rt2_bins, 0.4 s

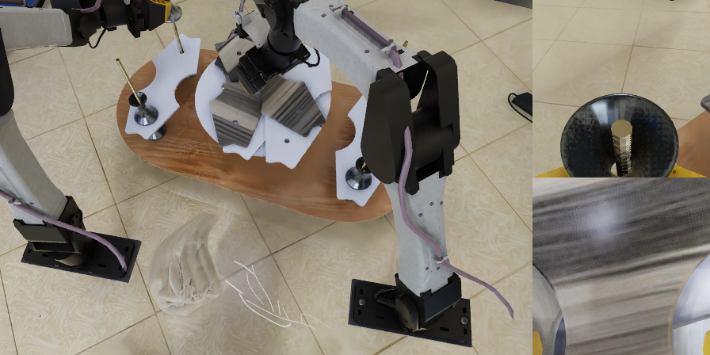R 396 17 271, 22 25 -94, 76 -65 1, 76. L 499 255 320, 70 -64 -33, -68 -73 -2, 20. Camera -101 -75 875, 41 8 -91, 18 -98 -1

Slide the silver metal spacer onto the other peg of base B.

0 128 128 121 126 131 128 47 128 128 89 128 128 128 213
